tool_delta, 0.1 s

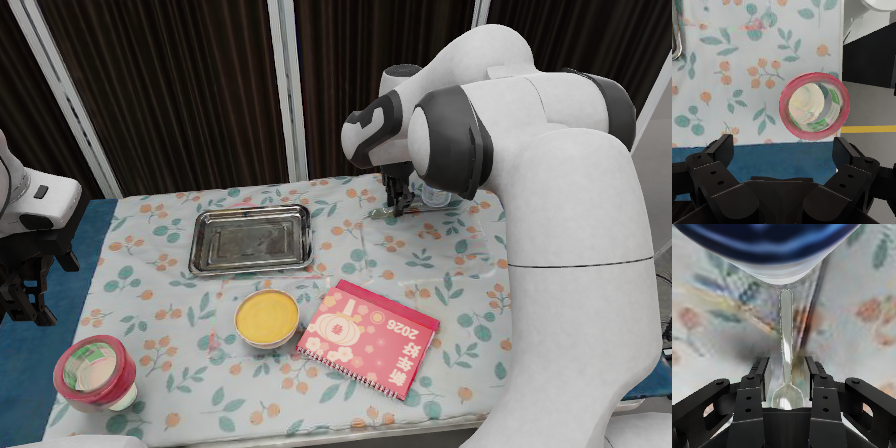R 109 784 817, 1 100 -1, 32 -1 -95, 30. L -400 555 417, 0 100 0, 2 0 -100, 85. Camera 804, -2 72 70, 100 3 0

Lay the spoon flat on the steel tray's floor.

R500499502501500500497 L500500500
